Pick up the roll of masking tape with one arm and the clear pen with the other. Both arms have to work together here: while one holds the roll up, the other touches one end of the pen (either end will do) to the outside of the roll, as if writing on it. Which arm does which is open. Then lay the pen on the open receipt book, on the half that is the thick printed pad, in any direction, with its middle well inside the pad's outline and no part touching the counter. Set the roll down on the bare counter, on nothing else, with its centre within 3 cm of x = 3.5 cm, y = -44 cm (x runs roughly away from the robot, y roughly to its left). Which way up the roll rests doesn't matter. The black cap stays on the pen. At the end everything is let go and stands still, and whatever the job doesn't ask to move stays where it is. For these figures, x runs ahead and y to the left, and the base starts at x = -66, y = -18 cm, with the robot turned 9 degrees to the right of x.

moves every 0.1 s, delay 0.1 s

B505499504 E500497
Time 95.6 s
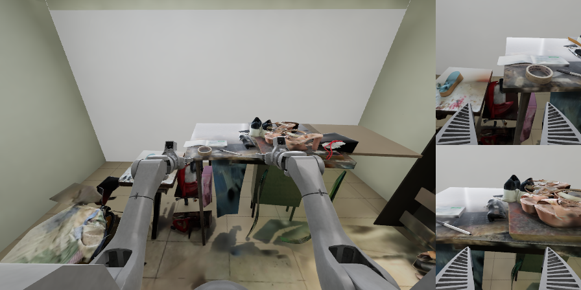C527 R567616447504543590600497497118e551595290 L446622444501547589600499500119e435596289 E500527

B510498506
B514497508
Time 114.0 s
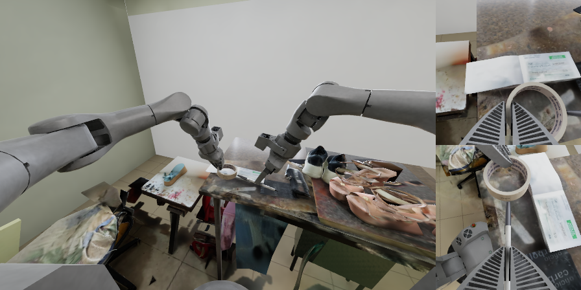C527 R539618391469593521555499584006e611533312 L500618418525587543587500450009e420527329 E500527

R496499501
R495498502e498490503
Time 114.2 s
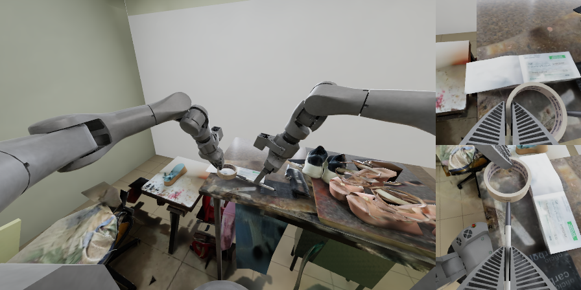C527 R539618391469593521555499584006e610533312 L500618418525587543587500450009e420527329 E500527

R494498503e498489504
R494494507
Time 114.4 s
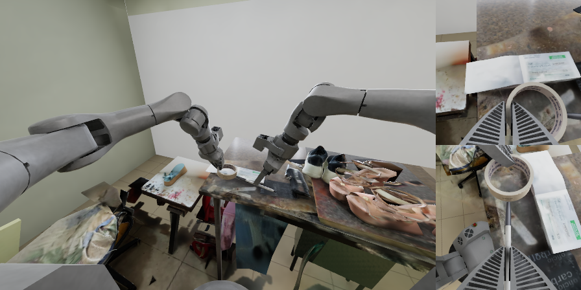C527 R538618392470593521555499584006e610531313 L500618418525587543587500450009e420527329 E500527

R496497503
R497499501
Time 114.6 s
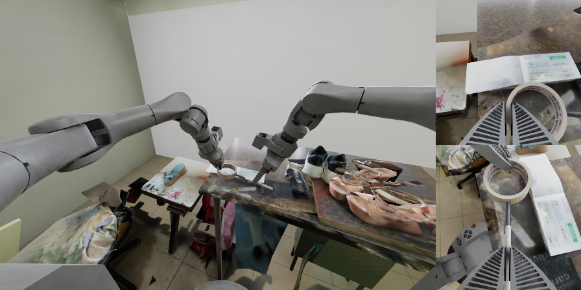C527 R538618392470593521555499584006e609531313 L500618418525586544587500451009e420527329 E500527

R497499501
R497499501
R497499500
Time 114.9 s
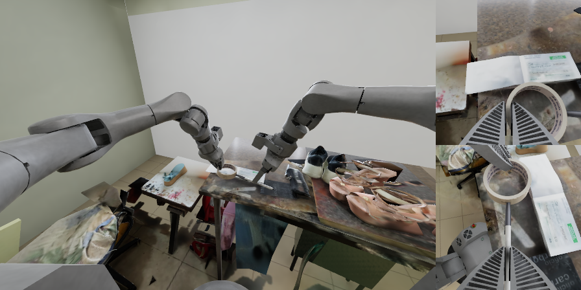C527 R538618392470593521555499584006e609531313 L500618418525586544587500451009e420527329 E500527

R498499500
R498499501
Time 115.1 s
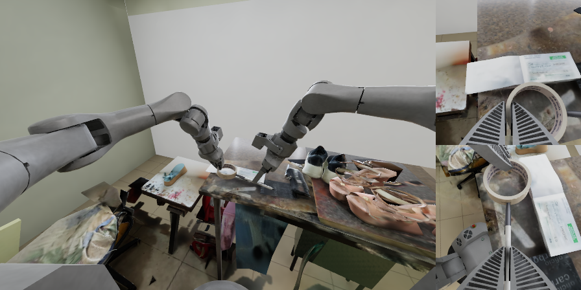C527 R538618392470593521555499583006e609531313 L500618418525586544587500451009e420527329 E500527

R498499501
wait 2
R504499499
R509500498
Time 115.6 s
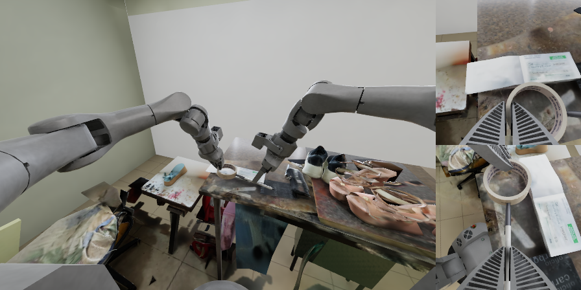C527 R537617392469593521555500584006e610530313 L500618418525586544587500451009e420527329 E500527

R514502507500502500495
R517504515500504500495
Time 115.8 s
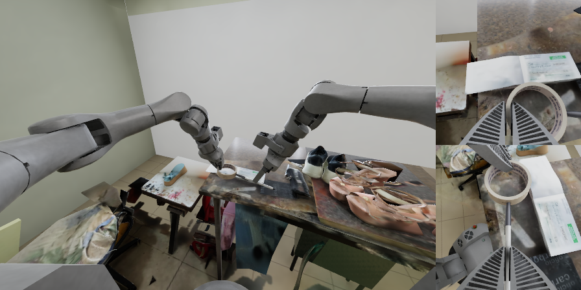C527 R539617393468592521555500583006e610530312 L500618418525586544587500450009e420527329 E500527

R513506522500506499495
R507508523499507499495 Le501493501
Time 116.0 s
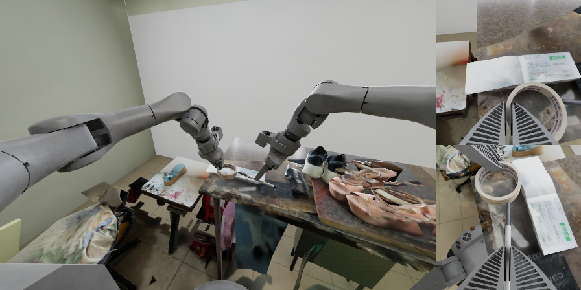C527 R541617398469592523559500581006e609531313 L500618418525586544587500450009e420527329 E500527

R503508523499507499495 Le501492501
R503507523499506499495e484498514 L499493506
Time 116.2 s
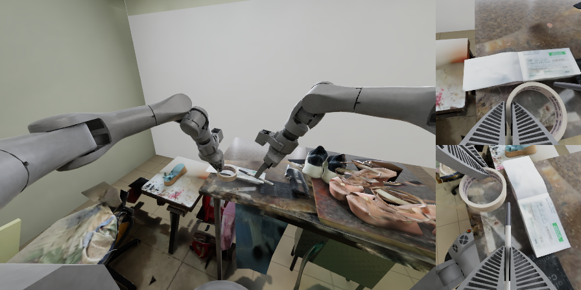C527 R542618403470592525563500578006e606531316 L500618417525587543587500450009e420526329 E500527

R502508522499506499495e483498514 L509499497
R502504526500507499495 L519502491500501500492
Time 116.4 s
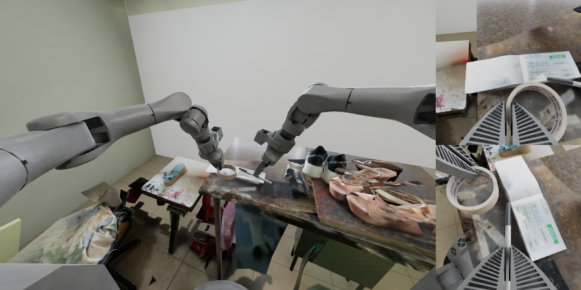C527 R542619408471592525566500575006e603531319 L501618417525587544587500450009e421526329 E500527

R502505521499506499495 L530503487
R501506516499505499495 L533504485500502500492
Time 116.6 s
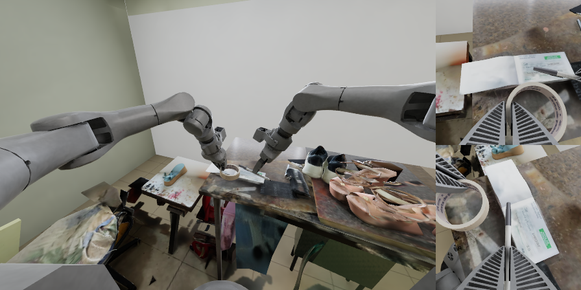C527 R542620413472592527569500572006e599531321 L506618415525586544587500450009e423526330 E500527

R501506514499504500495 L533505484
R502507514499504500495 L532506483
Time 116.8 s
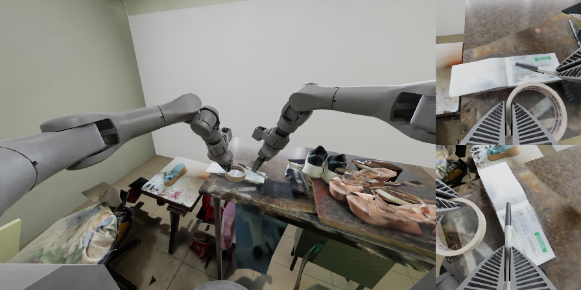C527 R541620416472592527571500570006e596531323 L513618412526586543586500449009e426527331 E500527

R502506516499504499495 L534506482499501500492
R502506515499504499495 L533506483e520494505
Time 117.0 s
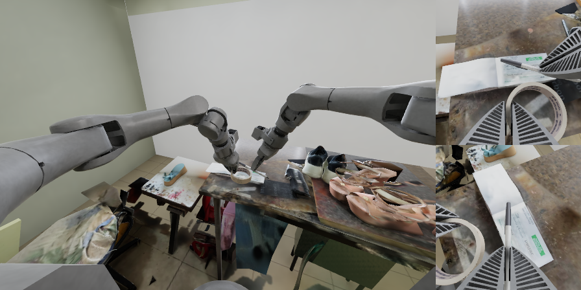C527 R541620419473592528573501569006e594532324 L518618410526586543586500448009e428528331 E500527

R502507514499504499495 L532507484500502501492e521492505
R503508514499504499495 L532500488
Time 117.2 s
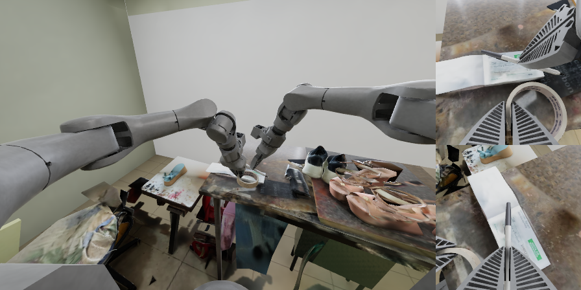C527 R541621423474592529575501566006e590532326 L526620405526587542585500447009e433528333 E500527

R502508514499504499495 L532501486
R503511511499504498495 L531504485500501500492
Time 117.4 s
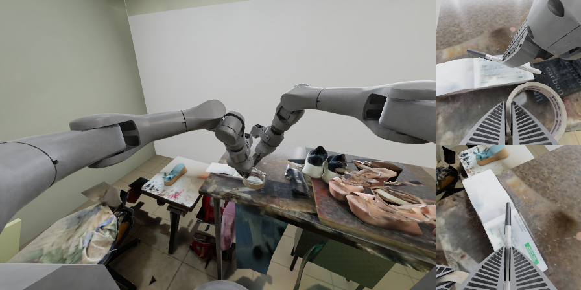C527 R541621427474592529577501564006e586533328 L533619402527586543584500446009e438528333 E500527

R504514509499503498495 L531506484e524490502
R504515507499503499495 L530507484499501500492e526486502
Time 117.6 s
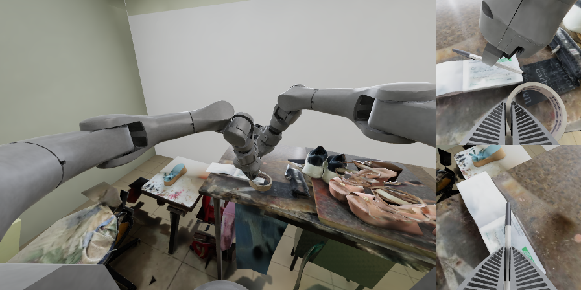C527 R541623429475592530578501562006e582534329 L539622398527587541584500446009e442527334 E500527

R504517504 L531498491501501500492
R504518500 L531501489
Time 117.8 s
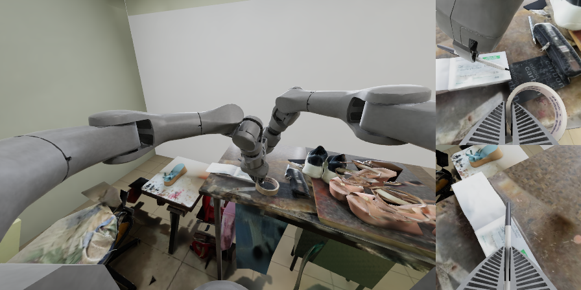C527 R541624431475592530579501561006e580535330 L545621396528587541583499445009e446525334 E500527

R504518498 L530504487500501501492
R505517497 L528511486e528491497
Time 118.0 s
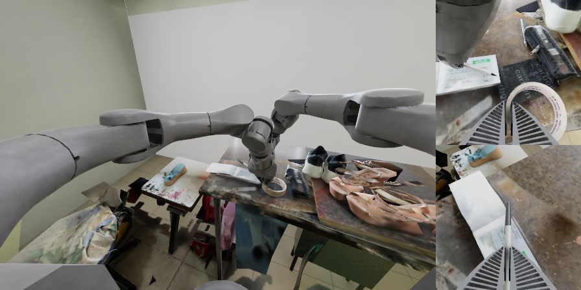C527 R540627431475592531579501561006e579537330 L551620394528586542583500444009e452525333 E500527

R505517497 L526517487500501501492e528492496
R505515497 L522509494
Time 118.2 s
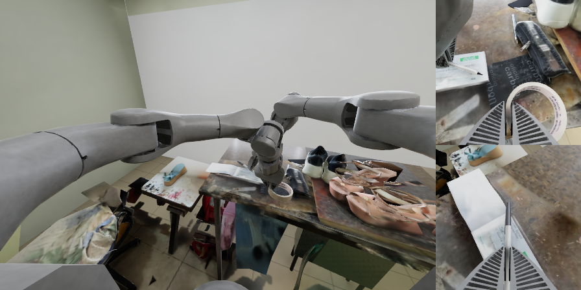C527 R540630432475592530579501561006e578538330 L559624389529587541582499443009e458524333 E500527

R505513497 L510514498
R506511497 L501520501
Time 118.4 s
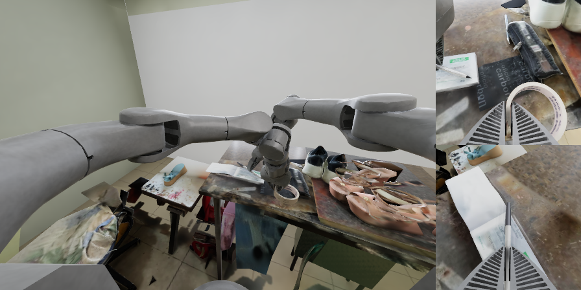C527 R540631432475592530579501561006e578539330 L562626388529587541582499443009e462525332 E500527

R506510497 L498522502e507498499
R505509497 L498518503e507495499
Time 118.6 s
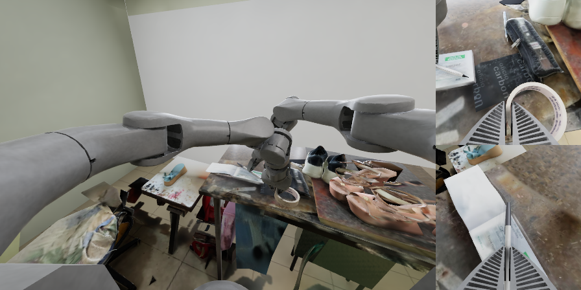C527 R540632432475592530579501561006e578539329 L562631387529587540582500443009e463525332 E500527

R505508496 L498506507
R506508496 L496506506
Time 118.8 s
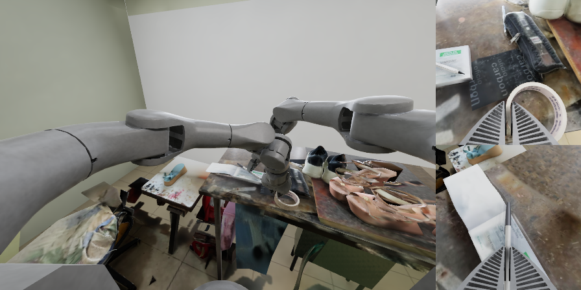C527 R540632432475592530579501561006e578540329 L563632387529587540582499443009e464525331 E500527

R506507497 L495509505
R505507497 L495510505
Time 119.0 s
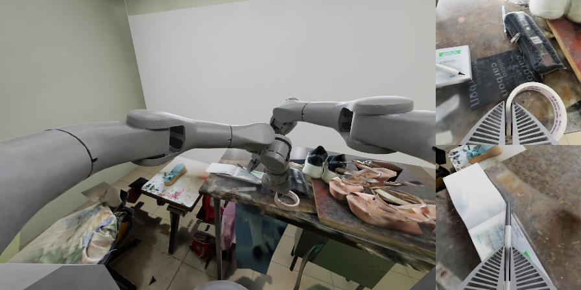C527 R540633431475592530579501561006e578540329 L563633388529587541582499443009e465525331 E500527

R505507497 L495510504e504493499
R505507497 L495509504e505492499
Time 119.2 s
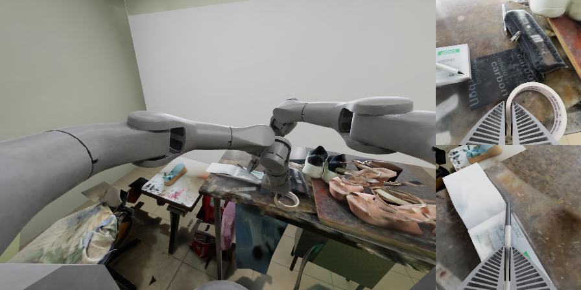C527 R540633431475592530579501561006e578540329 L562636387529587540582499443009e465525331 E500527

R505507498 L497503507
R506508498 L497505506
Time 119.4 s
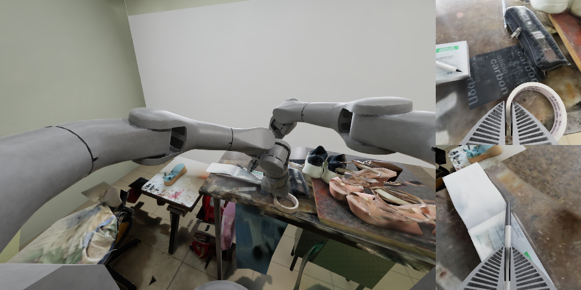C527 R540634432475592530579501561006e577540329 L563636387529587540582499443009e466525331 E500527

R506507497 L495505505
R506506496 L495504505
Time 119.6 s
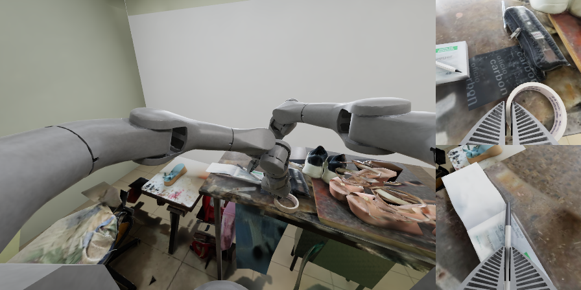C527 R540634432475592530579501561006e577540329 L563636387529587540582499443009e466525331 E500527

R505506496 L495503505
R506506497 L495503505
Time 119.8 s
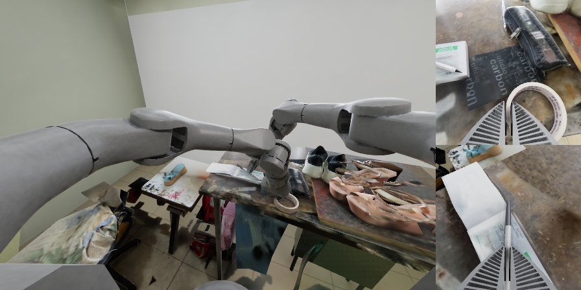C527 R540634432475592530579501561006e577541329 L563636387529587540582499443009e466525331 E500527

R505505497 L494503505
R504504498 L494503505
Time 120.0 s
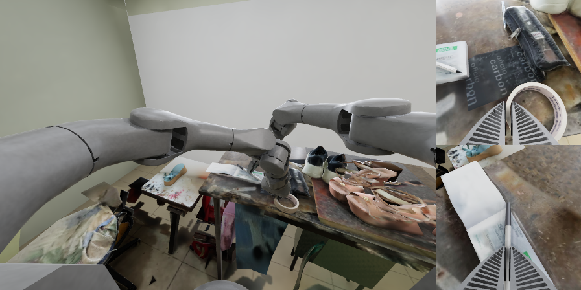C527 R541635431476592530579501561006e577541329 L563637388529587541582499443009e467525331 E500527

R503503498 L496501504
R502502498 L497501503
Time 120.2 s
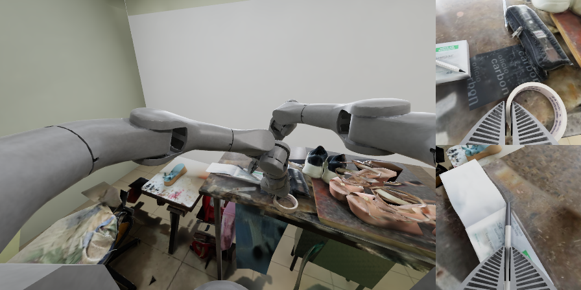C527 R541635431476592530579501561006e577541329 L562637388529587541582500443009e466525331 E500527

R501501499 L498501502
hold
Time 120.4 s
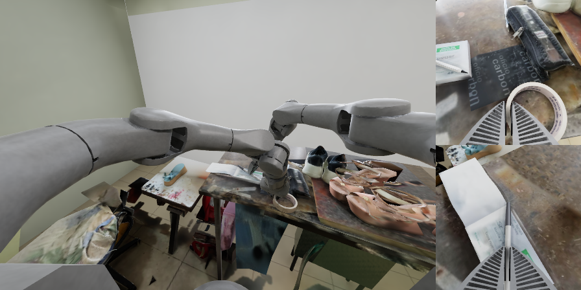C527 R541635431476592530579501561006e577541329 L562637388529587541582500443009e466524331 E500527

hold
hold
R503492497500500500528 L497492496500500500532
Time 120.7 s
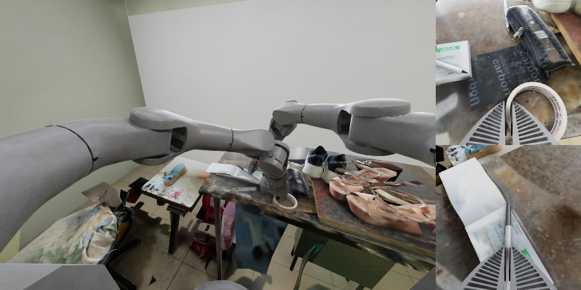C527 R541635431476592530579501561006e578541329 L562637388528587541582500443009e466524331 E500527

R505483495500500500528 L494484493500500500532
R506468493500501500520 L491472487500500499523
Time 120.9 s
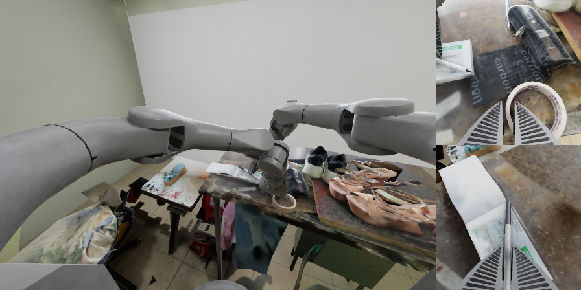C527 R543635429477593529579500561021e579540329 L560636388528587541582501443026e465523331 E500527

R506457492 L487464483
R507452491 L482462481e471467503
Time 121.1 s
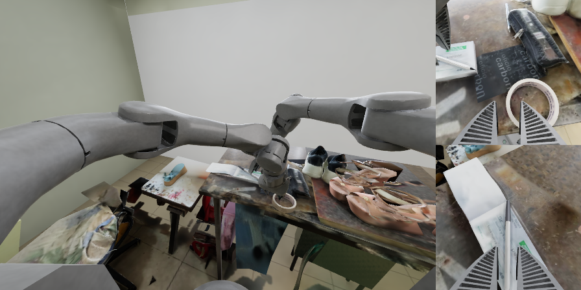C527 R544626426478593529580500561031e584535328 L557628383528587541582501443039e458519332 E500527

R508451492 L479463482e472463500
R506460494 L482467490
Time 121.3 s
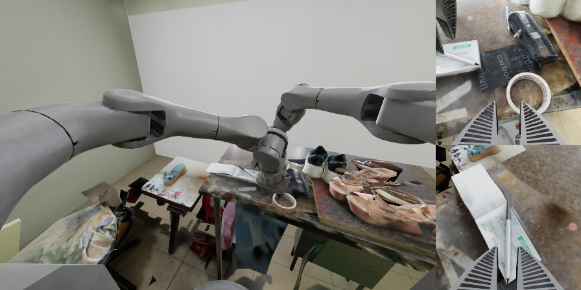C527 R546620425478593529580500560031e587532327 L554624379528587540582500443039e454515333 E500527

R503469497 L486476492
R500482499 L494487495e493483497
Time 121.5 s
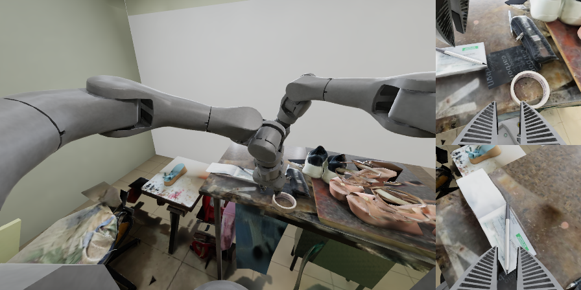C527 R548612423478593529580500560031e590528326 L549617377528587541582501443039e450509332 E500527

R497490501 L500494498e500487498
R496495501 L503495500
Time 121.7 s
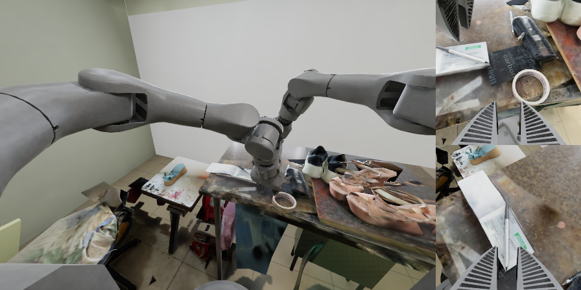C527 R548611423478593529580500560031e591527326 L548616377528586542583501444039e449507332 E500527

R496495502 L503498497
R496495502 L503499497
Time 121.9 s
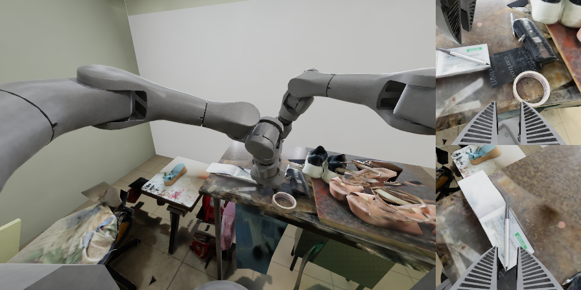C527 R548611423478593529580500560031e591527326 L549616377528586542583501444039e449506332 E500527

R496495502 L503499497
R497497501 L502499498
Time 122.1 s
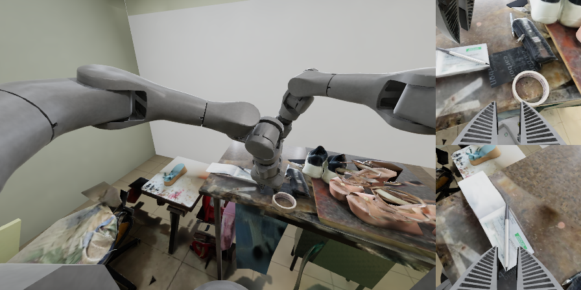C527 R548611423478593529580500560031e591527326 L549616377528586542582500443039e449506332 E500527

R498498500 L502499499
R499498500
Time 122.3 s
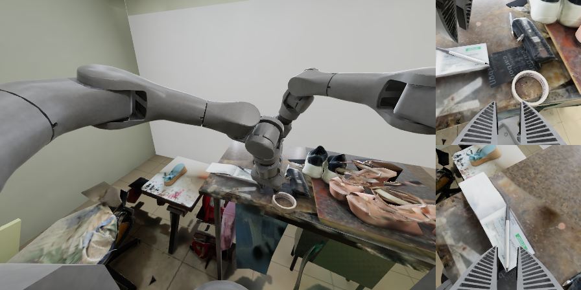C527 R547610423477593529580500560032e591527326 L549616377528586542582500443039e449506332 E500527

R500499501
hold
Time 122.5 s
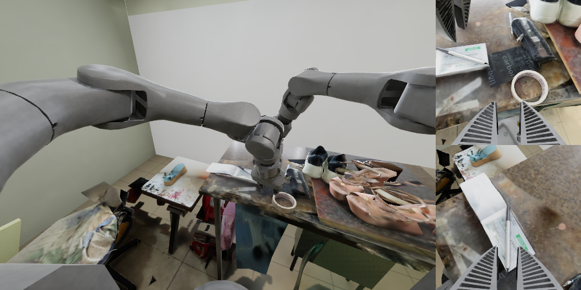C527 R547610423477593529580500560032e591527326 L549616377528587541582500443039e449506332 E500527

hold
hold
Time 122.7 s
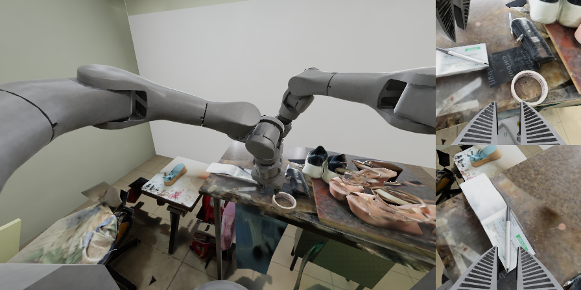C527 R547610423477593529580501560032e591527326 L549616377528586541582500443039e449506332 E500527

hold
hold
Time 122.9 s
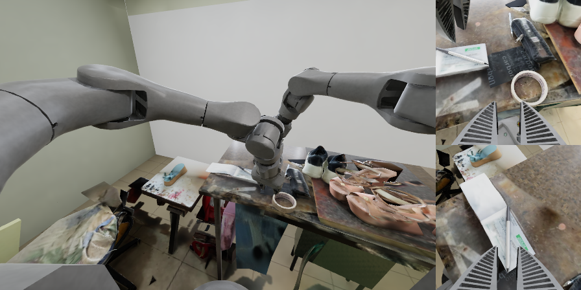C527 R547610423477593529580501560032e591527326 L549616377528586541582500443039e449506332 E500527

hold
hold
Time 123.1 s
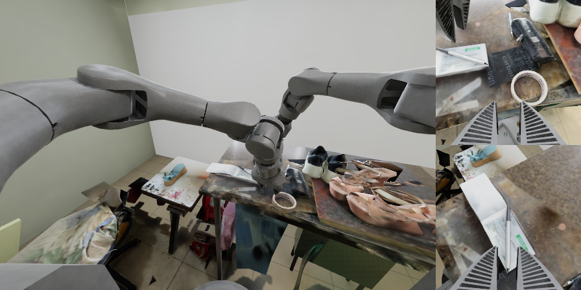C527 R547610423477593529580501560032e591527326 L549616377528586541582500443039e449506332 E500527

hold
hold
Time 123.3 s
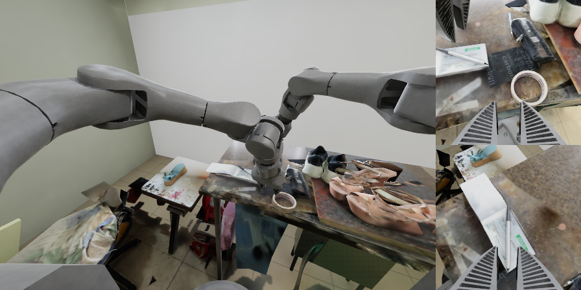C527 R547610423477593529580501560032e591527326 L549616377528586541582500443039e449506332 E500527

hold
hold
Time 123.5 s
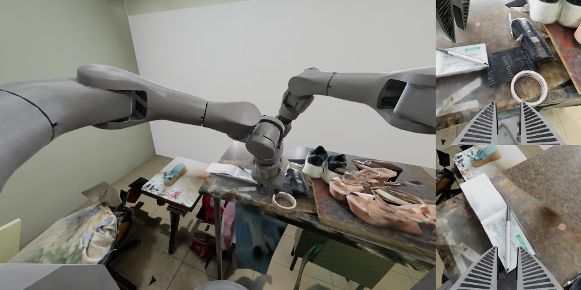C527 R547610423477593529580501560032e591527326 L549616377528586541582500443039e449506332 E500527

hold
hold
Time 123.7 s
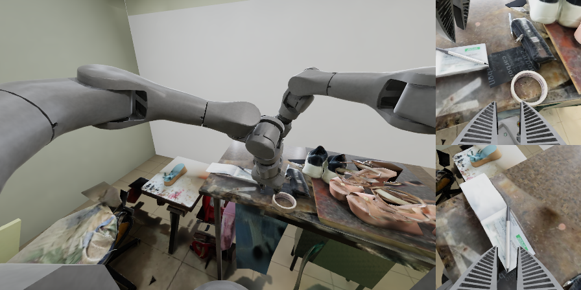C527 R547610423477593529580501560032e591527326 L549616377528586541582500443039e449506332 E500527

done
